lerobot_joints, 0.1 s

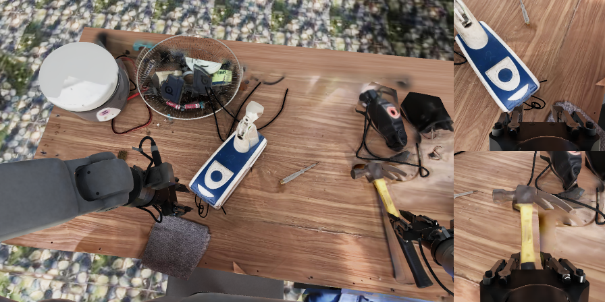R joints -153 30 101 120 65 -32 -17, 339 -447 64, 58 18 -79, 29 -96 0, 31. L joints 82 51 -42 -136 -98 19 14, 306 111 137, 14 -38 -91, -94 -34 0, 44. Camera 128 -4 927, 38 4 -93, 9 -100 0
{"right_j1.pos": -152.8, "right_j2.pos": 30.1, "right_j3.pos": 100.8, "right_j4.pos": 119.9, "right_j5.pos": 65.3, "right_j6.pos": -32.1, "right_j7.pos": -17.4, "right_grip.pos": 36, "left_j1.pos": 81.9, "left_j2.pos": 51.1, "left_j3.pos": -42.1, "left_j4.pos": -136.4, "left_j5.pos": -98.4, "left_j6.pos": 19.2, "left_j7.pos": 14.2, "left_grip.pos": 51}

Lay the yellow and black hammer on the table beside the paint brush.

{"right_j1.pos": -152.5, "right_j2.pos": 30.3, "right_j3.pos": 101.0, "right_j4.pos": 120.1, "right_j5.pos": 65.3, "right_j6.pos": -31.6, "right_j7.pos": -17.4, "right_grip.pos": 0, "left_j1.pos": 81.9, "left_j2.pos": 51.1, "left_j3.pos": -42.1, "left_j4.pos": -136.4, "left_j5.pos": -98.4, "left_j6.pos": 19.2, "left_j7.pos": 14.2, "left_grip.pos": 51}
